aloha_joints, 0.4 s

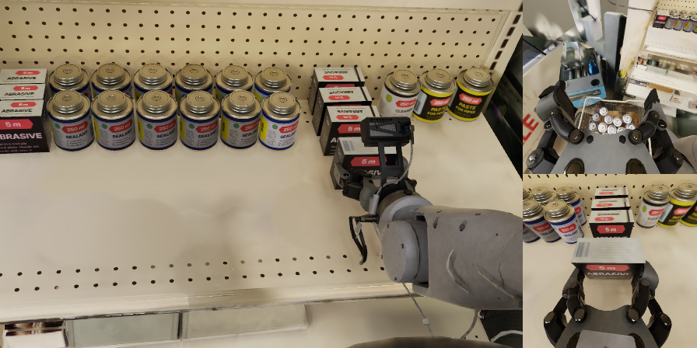R joints -84 95 57 -138 102 3 -29, 374 -526 55, 69 -64 -34, -69 -73 -2, 90. L joints 92 -29 -159 -113 -12 -15 -78, 360 444 180, 88 -38 -27, -40 -92 0, 121. Camera 145 136 706, 38 -59 -72, -78 -62 9
[1.610, -0.505, -2.782, -1.965, -0.203, -0.265, -1.368, 1.00, -1.460, 1.655, 0.998, -2.406, 1.785, 0.044, -0.498, 0.74]

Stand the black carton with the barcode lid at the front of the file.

[1.610, -0.505, -2.782, -1.965, -0.203, -0.265, -1.368, 1.00, -1.593, 1.555, 0.973, -2.272, 1.765, 0.029, -0.536, 0.41]
